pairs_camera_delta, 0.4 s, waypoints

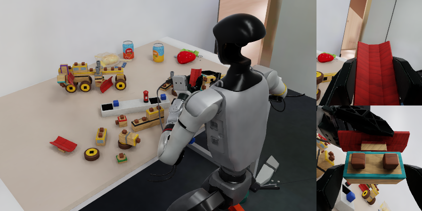R 162 -88 1266, -90 -19 -38, 16 -98 9, 78. L 141 -108 1234, 43 -77 48, 80 7 -60, 44. Camera 754, -1 -84 -54

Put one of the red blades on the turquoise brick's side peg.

R: position x=+38 y=-16 z=+14 rotation rx=+1.5 ry=+2.4 rz=+1.9 grip=+1 | L: position x=-29 y=+11 z=-12 rotation rx=-3.1 ry=-3.5 rz=-1.5 grip=-14
